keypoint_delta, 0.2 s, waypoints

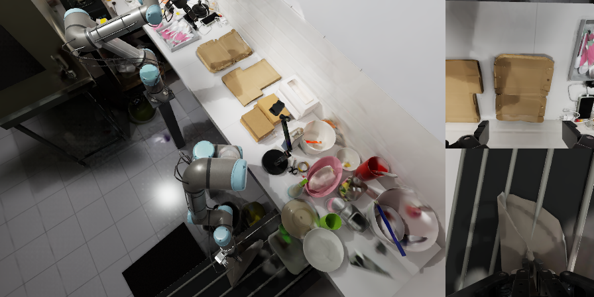R 73 1419 -67, 25 91 -34, -67 41 61, 9. L -176 969 1217, 37 90 25, -57 1 82, 88. Camera 1518, 0 93 38, 100 0 0

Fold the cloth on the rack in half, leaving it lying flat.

R459551537511491496525487485
